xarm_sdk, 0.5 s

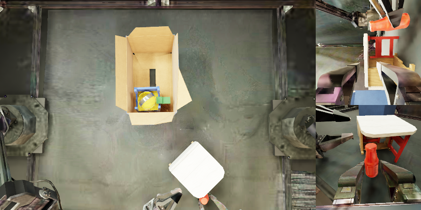R -226 -148 52, 81 53 -25, 56 -82 7, 28. L -199 -63 98, 56 -83 1, 2 1 -100, 29. Camera -11 -10 848, 10 1 -99, 1 -100 -1
right.set_servo_cartesian([-226.2, -148.3, 51.7, 163.8, -75.2, 50.0])
right.set_gripper_position(459)
left.set_servo_cartesian([-198.6, -62.9, 98.0, -89.5, 1.3, -146.0])
left.set_gripper_position(479)

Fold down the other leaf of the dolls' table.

right.set_servo_cartesian([-211.7, -156.0, 46.7, 175.9, -81.3, 34.6])
right.set_gripper_position(0)
left.set_servo_cartesian([-197.8, -66.0, 103.9, -89.3, 0.8, -145.9])
left.set_gripper_position(493)
